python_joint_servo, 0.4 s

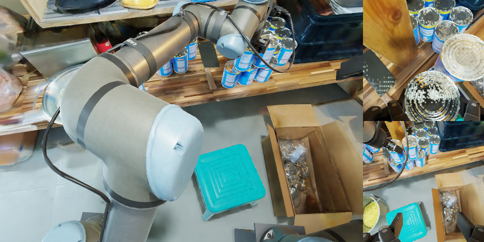R joints -73 -55 -112 -78 84 16, 376 -359 415, 45 1 -89, -2 -100 -2, 87. L joints -117 -130 -65 -53 89 5, 690 -208 199, 34 -22 -91, -54 -84 0, 75. Camera 80 -4 763, 45 6 -89, 6 -100 -4
right.servo_j([-1.273, -0.965, -1.954, -1.360, 1.463, 0.283])
right.gripper.move(0.087)
left.servo_j([-2.040, -2.261, -1.139, -0.918, 1.545, 0.096])
left.gripper.move(0.075)

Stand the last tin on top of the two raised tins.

left.servo_j([-2.040, -2.264, -1.139, -0.918, 1.545, 0.096])
left.gripper.move(0.088)
